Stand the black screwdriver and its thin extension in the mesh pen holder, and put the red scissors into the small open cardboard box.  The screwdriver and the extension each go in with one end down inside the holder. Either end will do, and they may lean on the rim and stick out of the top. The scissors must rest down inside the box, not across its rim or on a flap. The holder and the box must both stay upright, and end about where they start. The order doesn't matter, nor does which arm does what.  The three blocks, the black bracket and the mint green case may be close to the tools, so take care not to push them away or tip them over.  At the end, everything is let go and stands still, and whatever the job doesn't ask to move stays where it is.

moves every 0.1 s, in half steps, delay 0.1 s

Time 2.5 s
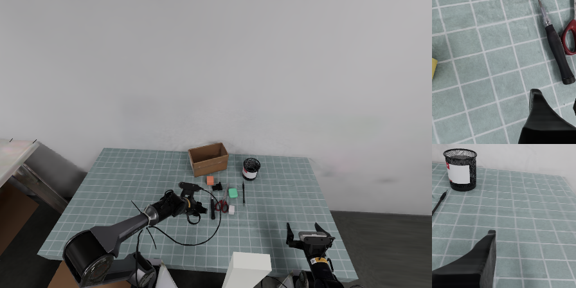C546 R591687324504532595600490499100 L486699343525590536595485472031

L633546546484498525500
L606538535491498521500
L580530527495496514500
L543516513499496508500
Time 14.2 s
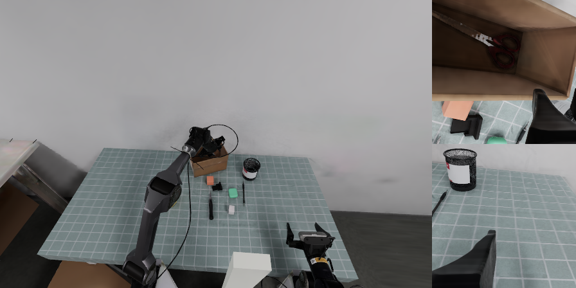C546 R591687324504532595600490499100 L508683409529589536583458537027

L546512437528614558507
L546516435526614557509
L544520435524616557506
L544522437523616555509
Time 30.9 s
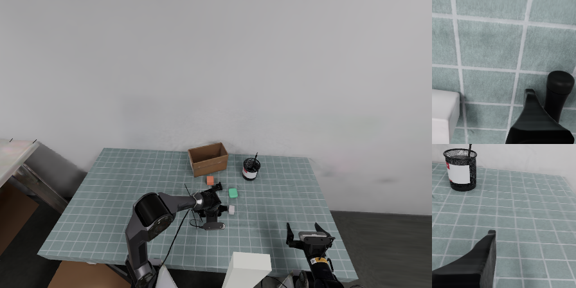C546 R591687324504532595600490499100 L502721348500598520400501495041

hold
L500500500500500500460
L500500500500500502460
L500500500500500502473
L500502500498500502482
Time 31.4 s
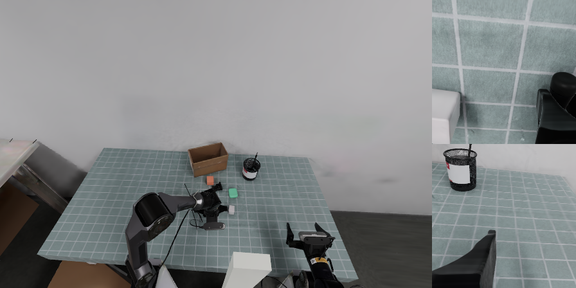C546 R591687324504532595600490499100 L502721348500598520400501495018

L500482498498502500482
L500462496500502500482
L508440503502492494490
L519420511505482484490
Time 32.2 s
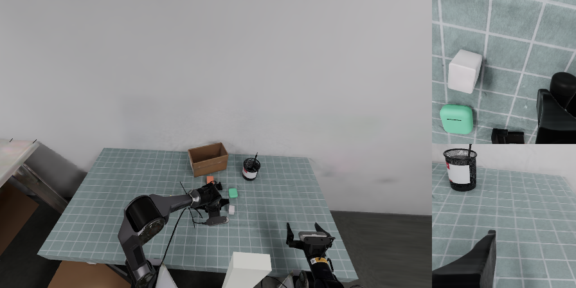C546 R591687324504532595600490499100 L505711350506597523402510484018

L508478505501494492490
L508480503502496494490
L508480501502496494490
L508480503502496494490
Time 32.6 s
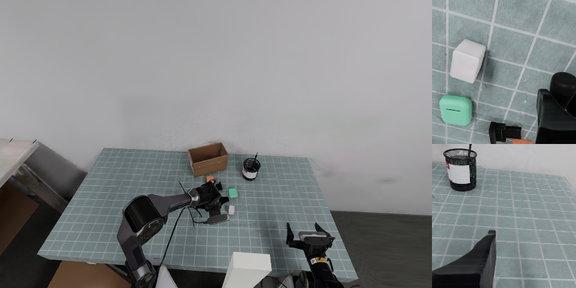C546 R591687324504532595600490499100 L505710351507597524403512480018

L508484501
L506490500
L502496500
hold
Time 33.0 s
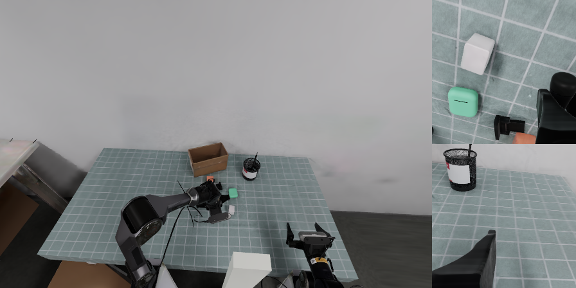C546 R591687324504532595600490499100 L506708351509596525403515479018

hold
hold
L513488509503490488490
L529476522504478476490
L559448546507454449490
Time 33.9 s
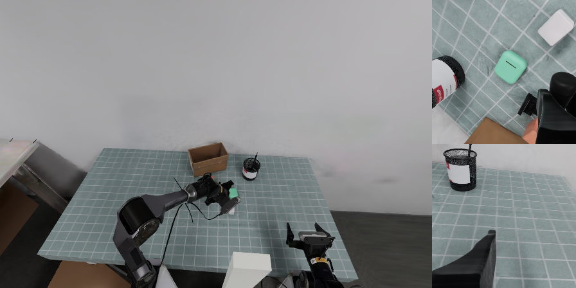C546 R591687324504532595600490499100 L519696361534587536430549448018

L604390592491424394490
L600394592485430391490
L598398592481436389490
L592400590479442385490
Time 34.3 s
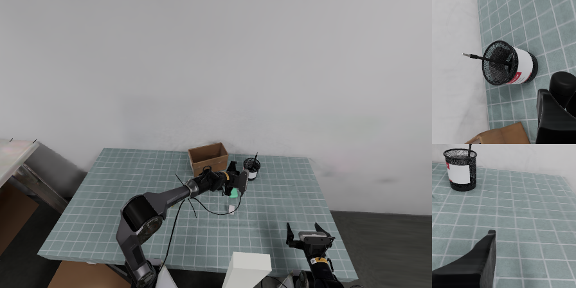C546 R591687324504532595600490499100 L536679375558562553493568427018

L586402591479448381490
L577418581479458385490
L573432572481466389490
L556470555489478413490
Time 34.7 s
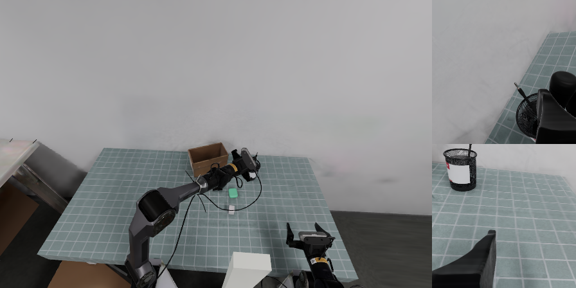C546 R591687324504532595600490499100 L549666389568530567553543427018

L537502544494486434490
L516546531498492462490
L503572522503496480490
L493590518505500492490
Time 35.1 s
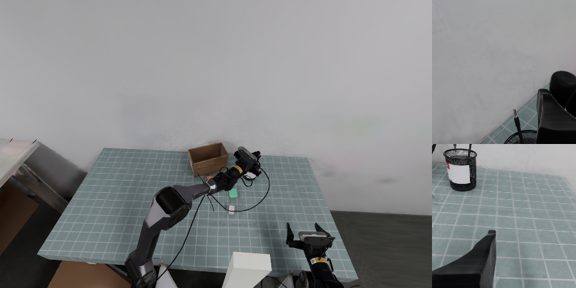C546 R591687324504532595600490499100 L555669396568511572570517431018

L489602517506500496490
L489596515
L489584513
L491560509
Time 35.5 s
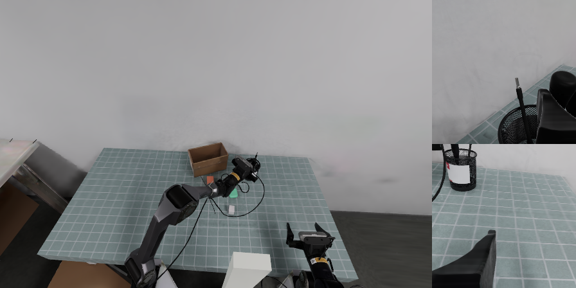C546 R591687324504532595600490499100 L553685398568510573571516432018

L494542504506502498490
L496522500
L498510498
L498506498
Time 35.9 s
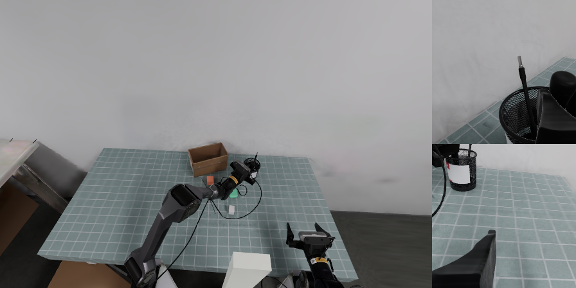C546 R591687324504532595600490499100 L553691399568509573571516432018

L498504498
L498504498
L498506498
L498506498502500500515
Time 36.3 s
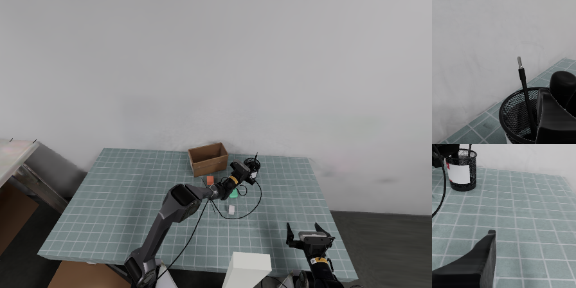C546 R591687324504532595600490499100 L553691399568508573571516432018

L498504500502500500515
L498502500500500500512
hold
L498506500
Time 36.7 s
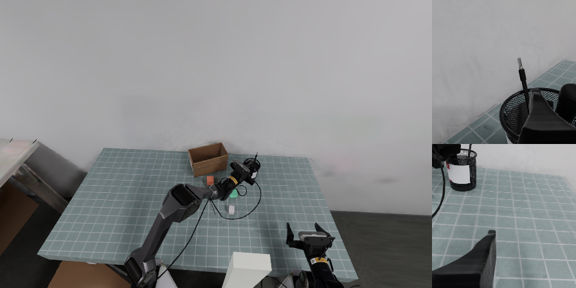C546 R591687324504532595600490499100 L552691399568507573571517432032

L500504500
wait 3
L487490487
L474480472
L445464459494498506500
L423444457490496507500
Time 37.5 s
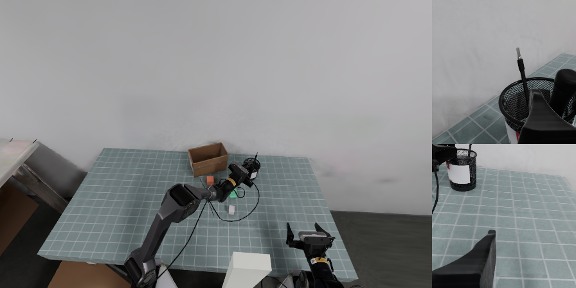C546 R591687324504532595600490499100 L549693396568511572571516431032

L422446467488494507500
L430462474487494509500
L457480487490496507500
L478490493496498504500
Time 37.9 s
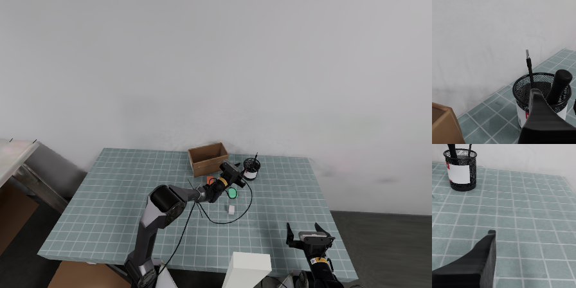C546 R591687324504532595600490499100 L539685391566517573572515432032

L494492496
L498492496
L500490498
L500488498
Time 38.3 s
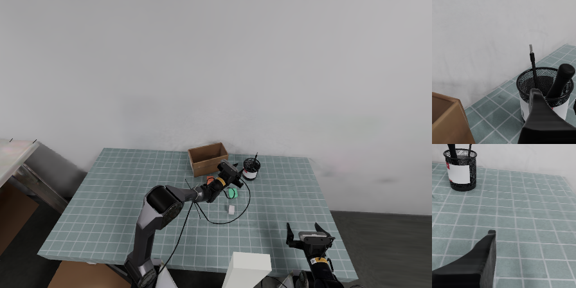C546 R591687324504532595600490499100 L536685390565519574572515433032

L500490498
L500494498
hold
hold
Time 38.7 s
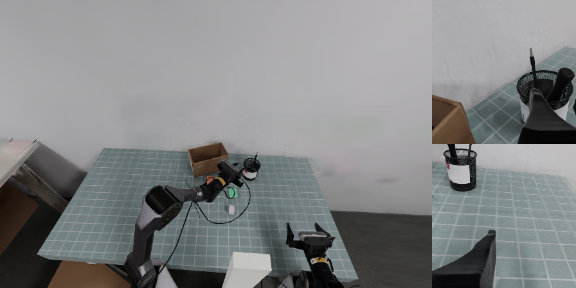C546 R591687324504532595600490499100 L536684390565519574572515433032

hold
hold
hold
hold
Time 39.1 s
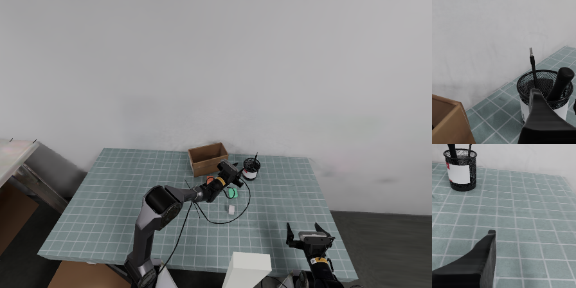C546 R591687324504532595600490499100 L536684390565519574572515433032

hold
hold
hold
hold
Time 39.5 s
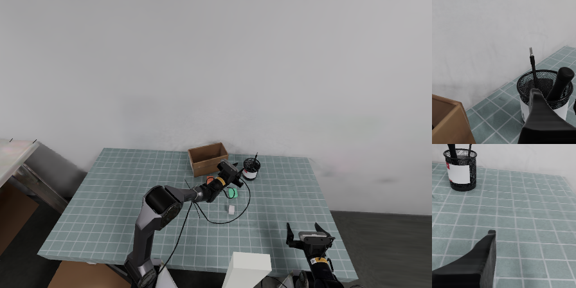C546 R591687324504532595600490499100 L536684390565519574572515433032

hold
hold
hold
hold
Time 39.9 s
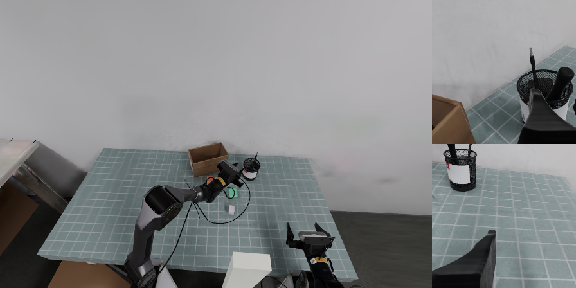C546 R591687324504532595600490499100 L536684390565519574572515433032

done
